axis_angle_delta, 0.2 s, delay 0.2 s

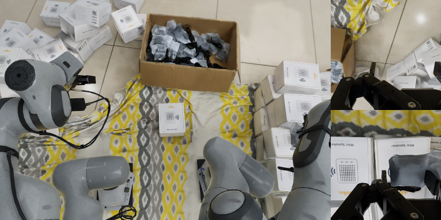R 87 -543 273, 4 10 -99, 99 -10 3, 61. L 343 310 377, 43 2 -90, 0 100 2, 87. Camera -42 -7 1080, 33 -1 -94, -5 -100 -1

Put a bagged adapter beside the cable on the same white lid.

right position: -0.1 -0.3 -6.3; rotation: -0.86 0.50 0.02 0.3; gripper: 2.1
